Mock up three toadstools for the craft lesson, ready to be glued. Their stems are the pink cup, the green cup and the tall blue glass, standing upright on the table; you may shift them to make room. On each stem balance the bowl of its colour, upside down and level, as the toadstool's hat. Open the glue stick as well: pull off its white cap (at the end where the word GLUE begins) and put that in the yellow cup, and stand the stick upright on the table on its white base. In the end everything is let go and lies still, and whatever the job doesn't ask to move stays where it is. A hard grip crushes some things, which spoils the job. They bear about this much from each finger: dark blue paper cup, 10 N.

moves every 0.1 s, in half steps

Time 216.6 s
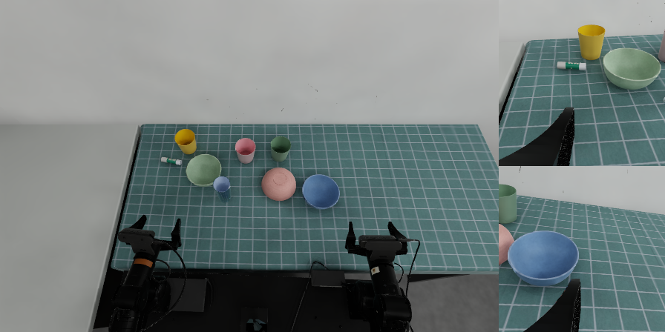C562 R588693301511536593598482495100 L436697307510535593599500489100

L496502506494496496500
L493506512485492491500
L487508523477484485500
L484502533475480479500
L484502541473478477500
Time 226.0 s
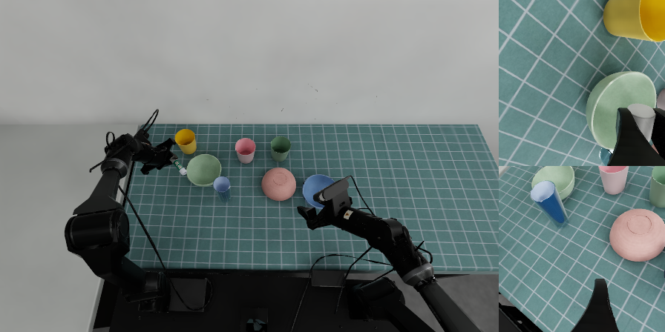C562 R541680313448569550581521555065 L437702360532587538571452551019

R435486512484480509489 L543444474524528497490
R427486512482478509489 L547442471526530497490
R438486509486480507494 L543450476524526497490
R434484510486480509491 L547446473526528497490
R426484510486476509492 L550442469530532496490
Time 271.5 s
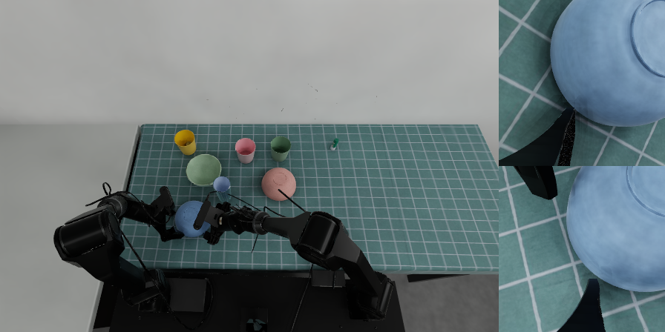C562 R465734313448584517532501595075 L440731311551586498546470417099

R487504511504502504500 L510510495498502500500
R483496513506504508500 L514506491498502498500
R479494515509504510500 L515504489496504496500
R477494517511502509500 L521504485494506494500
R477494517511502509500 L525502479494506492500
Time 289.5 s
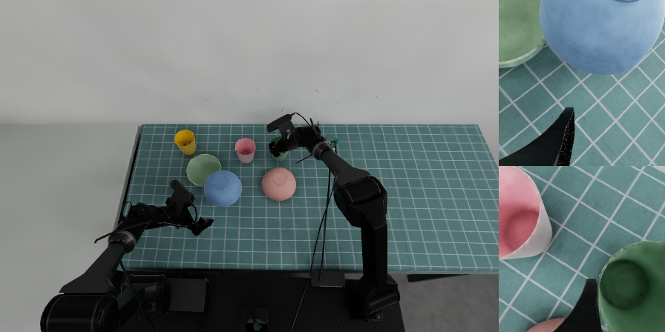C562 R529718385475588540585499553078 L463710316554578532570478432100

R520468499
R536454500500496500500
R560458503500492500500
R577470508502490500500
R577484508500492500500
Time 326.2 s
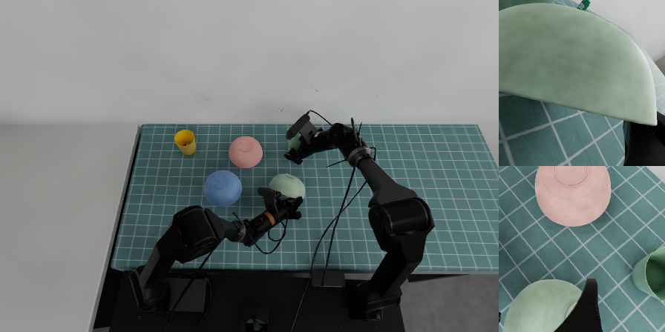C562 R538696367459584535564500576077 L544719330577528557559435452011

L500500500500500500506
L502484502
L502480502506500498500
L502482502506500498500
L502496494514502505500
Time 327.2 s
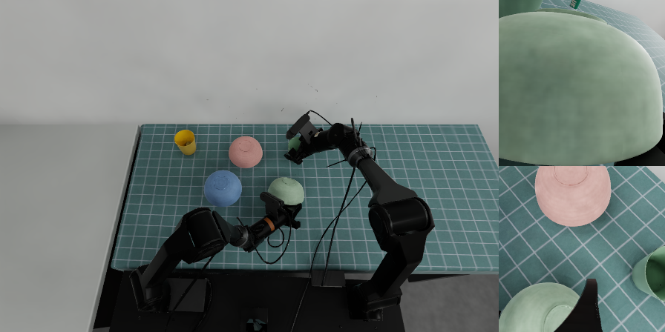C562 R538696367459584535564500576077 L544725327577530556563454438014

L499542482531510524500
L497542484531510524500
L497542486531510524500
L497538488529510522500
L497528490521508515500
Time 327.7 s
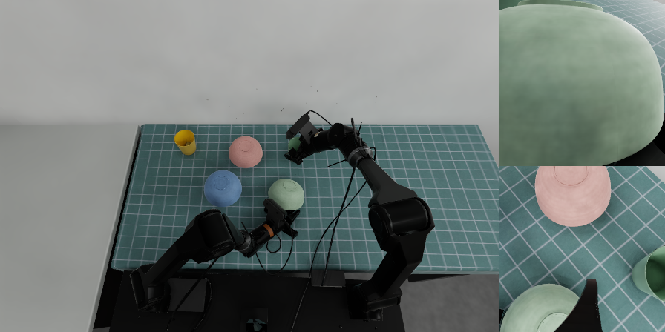C562 R538696367459584535564500576077 L543733325576532556564479426014

L501512484510504507500
L505502480
L507500476
L505500478
L505498480
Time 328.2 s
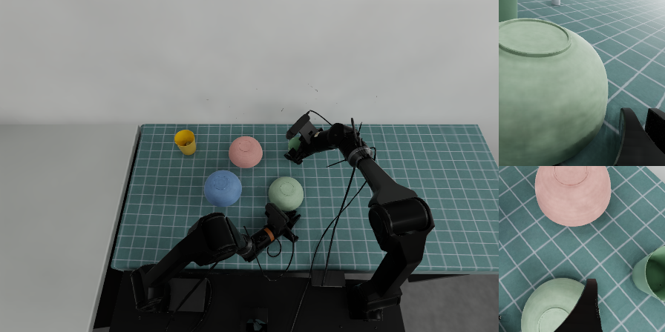C562 R538696367459584535564500576077 L544734321577532556563482424014

L503496480
L503498480
L501498486
L502496492
L500496496
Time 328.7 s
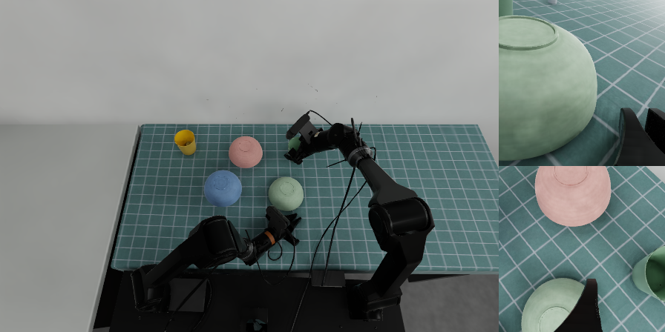C562 R538696367459584535564500576077 L544734319576532556563482424014

L500496496
L500496496
L502496496
L502496498
hold
hold
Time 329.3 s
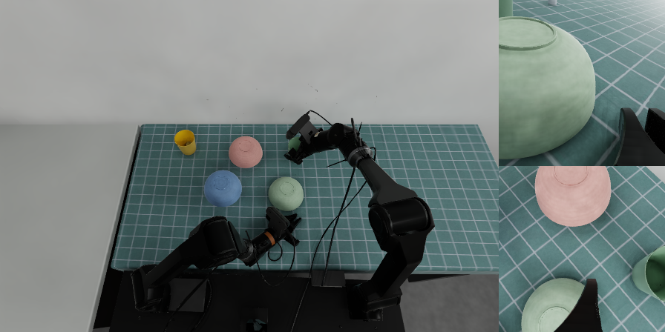C562 R538696367459584535564500576077 L544733318576532556563483424014

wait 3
L496490496
L490478493
R504506494500496498500 L480470497490498507500
R507514486500494498500 L472468503479496515500
R515524473500488496500 L460470510469494524500
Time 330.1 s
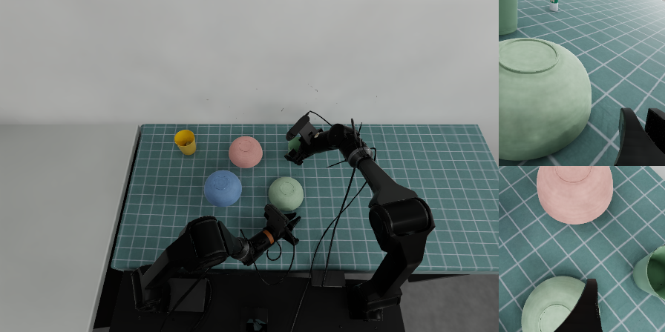C562 R538696366458584534563499578077 L542726318575536555564480426014

R520532465498486494500 L449474519466492530500
R528542458498482492500 L439476529468494534511
R533548452497480490500 L436474537472496534511
R526536465498486492500 L453484529481498525506
R528540462498482492500 L468482538489502521540
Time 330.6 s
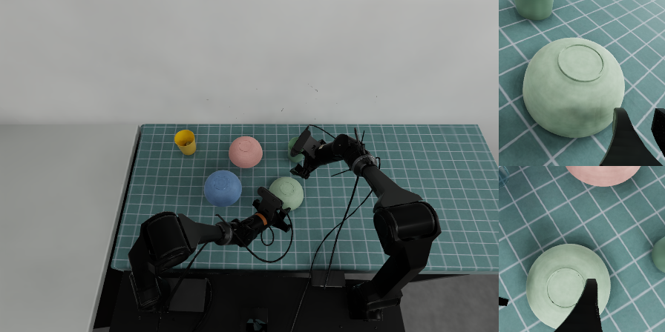C562 R542704358459587527552498585077 L532720323565557550570480432024

R532546456496480492500 L475478551495504520540
R535554450496476492500 L475474559497506520529
R533560446494472494500 L477482559497508520540
R531564446494470496500 L481492553495512520533
R527562448494472496500 L486500545493514520518
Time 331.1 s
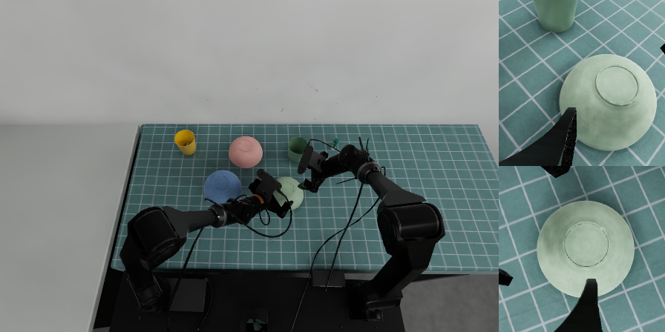C562 R548712349459589518537498593077 L528715334559566547570488429097

R523570451494474498500 L485520527483516519500
R518572457492478498500 L485536513475518519500
R514560467494484500500 L484540501473514515500
R509552477496490498500 L488544493470514510500
R507548482496492498500 L489542489470512506500
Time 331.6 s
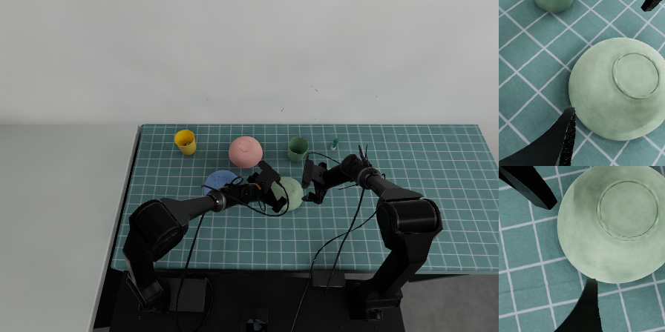C562 R550723341458590510522499598077 L525720337556577530563484424098

R505546484496494498500 L491540486472514505500
R503538484 L495530490478510503500
R501532484 L498524492482508501500
R501530486 L498522492482506499500
R499532486496500498500 L498524492482506497500
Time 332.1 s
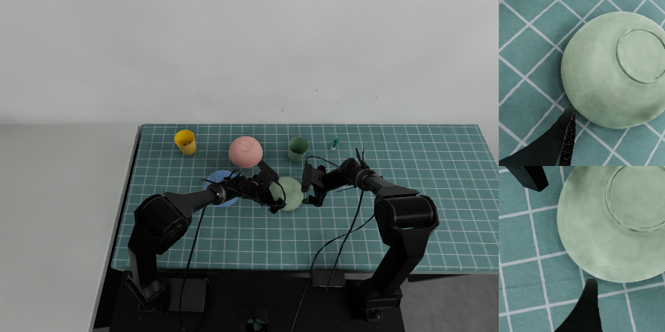C562 R551727341459590510520498598077 L524725335556581518559475423098

R499532486 L498524492482506497500
R497532486 L498524494482506497500
R497530486496498498500 L500522494482506497500
R497524486 L500514494486506499500
R499520486 L502508496490504499500
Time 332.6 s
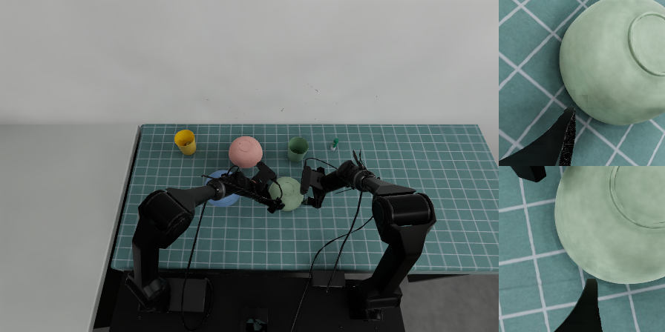C562 R551730341460591511520497598077 L523728335558581510557469424098

R499518486494500500500 L502504496494502498500
R499516486494500500500 L500506498
R499516486494500500500 L500506498
R499516486494500500500 L498506498
R499514488 L500504498
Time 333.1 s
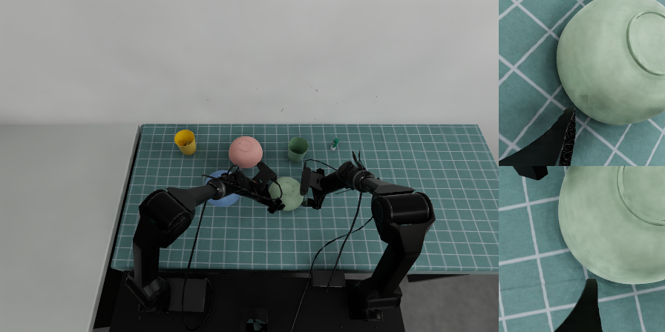C562 R551731340460591509520498598077 L523728335558581508556467424098

R500508494
hold
hold
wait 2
R498504500 L502506500
R496510500 L504510498
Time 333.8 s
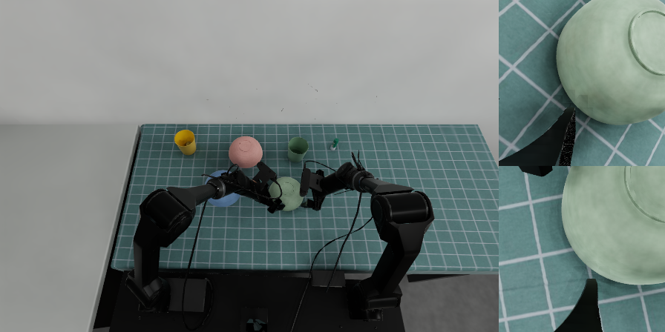C562 R551732339460591509520499598077 L523729335559581508556466425098

R494516500 L506518498
R492520502 L508520500
R490514501500498502500 L512516493500504500500
R488508501 L516508491
R490502501 L516502491
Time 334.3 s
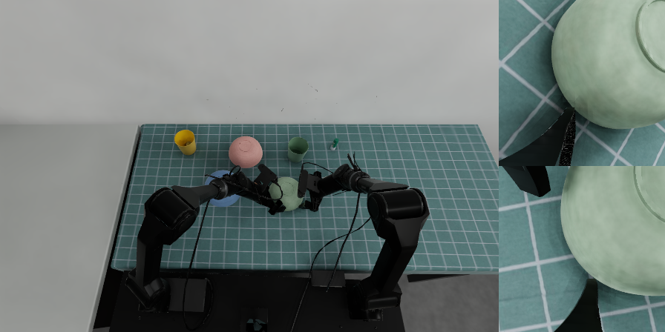C562 R549735339459591508519500598077 L524732334559581506556465425098

R488500501498500502500 L516498491502504498500
R486500499 L517498489502506498500
R482498499498498504500 L521498485502508498500
R478498499 L525498483502508498500
R478498499 L525498483502508498500
R480498499 L523498483502508498500
R480498499 L523498483502508498500
R480498497 L523498481502508498500
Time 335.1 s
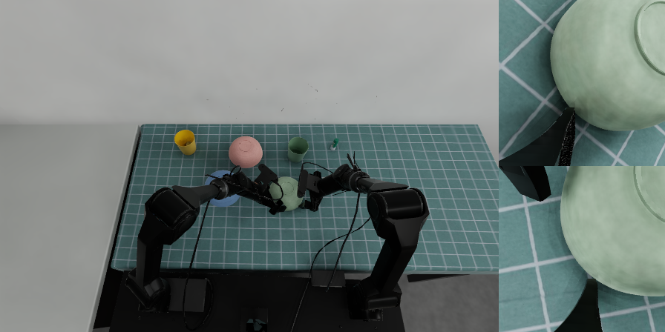C562 R549735339459591509520499598077 L525732334559580506556464425099

R478498497 L523498481502508498500
R480498497 L523498481502510498500
R480498497498496504500 L523498481502510498500
R478498497498496504500 L523498481502510498500
R478488497498496504500 L523488481502510498500
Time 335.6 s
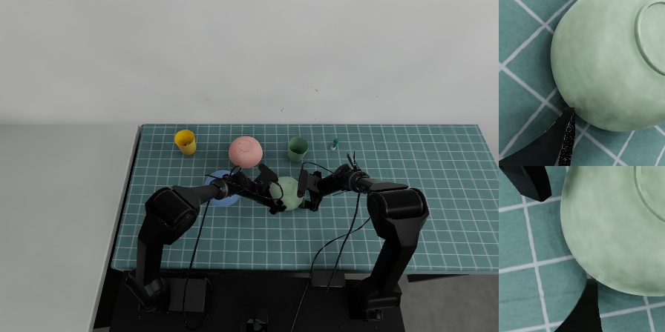C562 R549735339459591509520499598077 L525732334559580506556464425099

R480478497 L521476481502508498500
R478462499 L521460483502508498500
R480446499 L521442483504508498500
R480426499500498506500 L521422485504508496500
R480414499502498506500 L521412485506508496500
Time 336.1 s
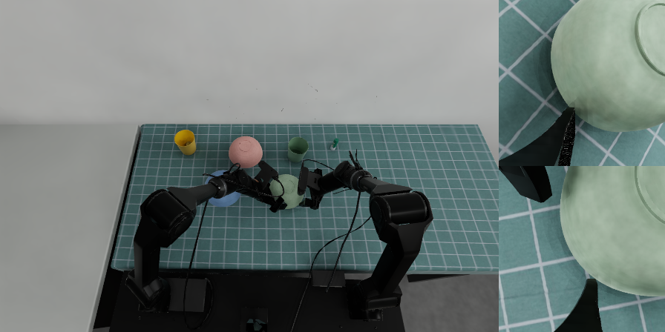C562 R549731340460591509520500598077 L525727334559581507557465426099

R486406497502504508500 L521408485510518497500
R490400495500510508500 L523406485516526497500
R504398496501518510500 L534408490522534497500
R514398501503520512500 L544412494524538497500
R523408521503520512500 L553422511526540495500
